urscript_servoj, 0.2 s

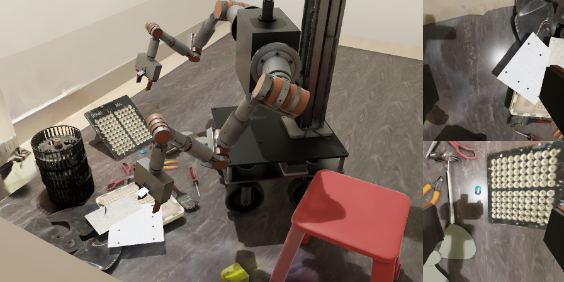R joints -79 52 103 -120 41 114 -18, 585 -445 421, 32 1 -95, 60 -78 19, 72. L joints -114 -108 74 -118 24 121 -26, 569 440 400, 23 -1 -97, 62 -77 16, 72. Torso joints 77. Base. Camera 496 1522 1386, -11 -82 -56, -99 14 0
servoj([-1.3729, 0.9082, 1.7949, -2.0913, 0.7180, 1.9875, -0.3116]) # right
rq_move(0) # right
servoj([-1.9824, -1.8827, 1.2884, -2.0570, 0.4133, 2.1054, -0.4456]) # left
rq_move(0) # left
set_torso([0.077])
set_base([0.000, 0.000, 0.0000])

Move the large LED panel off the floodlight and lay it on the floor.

set_base([0.009, 0.005, -0.0090])
